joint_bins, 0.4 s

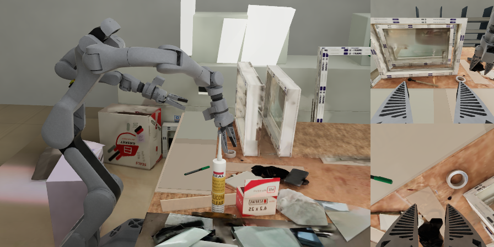R joints 48 -13 -119 -85 -1 -17 64, 587 -28 88, 29 -12 -95, 53 85 5, 69. L joints 129 -3 -8 -164 -5 16 -5, 340 257 207, 94 0 -35, 0 -100 -1, 119. Camera 544 -1768 840, -9 93 -34, 100 10 0

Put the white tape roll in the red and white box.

126 159 123 155 136 144 126 150 128 128 128 128 128 128 128 253
